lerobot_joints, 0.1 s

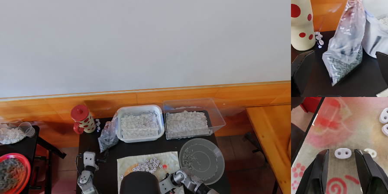R joints -16 -53 39 -18 -10 -2 66, 101 -90 17, -28 54 -79, 90 44 -2, 31. L joints -4 6 32 -30 -1 37 -43, 288 221 117, 93 -22 -30, -21 -98 5, 82. Camera 36 2 1076, 49 -2 -87, -3 -100 1
{"right_j1.pos": -15.6, "right_j2.pos": -52.8, "right_j3.pos": 39.1, "right_j4.pos": -17.5, "right_j5.pos": -10.4, "right_j6.pos": -1.8, "right_j7.pos": 66.5, "right_grip.pos": 38, "left_j1.pos": -3.7, "left_j2.pos": 6.1, "left_j3.pos": 32.0, "left_j4.pos": -30.4, "left_j5.pos": -1.3, "left_j6.pos": 37.0, "left_j7.pos": -42.7, "left_grip.pos": 100}

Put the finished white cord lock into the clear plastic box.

{"right_j1.pos": -15.4, "right_j2.pos": -52.2, "right_j3.pos": 39.6, "right_j4.pos": -15.8, "right_j5.pos": -11.1, "right_j6.pos": -3.5, "right_j7.pos": 65.4, "right_grip.pos": 38, "left_j1.pos": -3.7, "left_j2.pos": 6.1, "left_j3.pos": 32.0, "left_j4.pos": -30.4, "left_j5.pos": -1.3, "left_j6.pos": 37.0, "left_j7.pos": -42.7, "left_grip.pos": 100}
